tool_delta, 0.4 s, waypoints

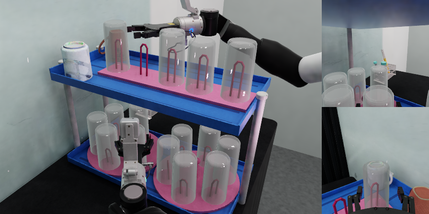R -82 210 815, -91 0 -40, -40 1 91, 70. L -79 495 694, -7 1 100, 100 0 7, 71. Camera 631, 0 49 87, 100 0 0

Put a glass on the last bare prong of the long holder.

R498502489500500499501 L502500509500500500501
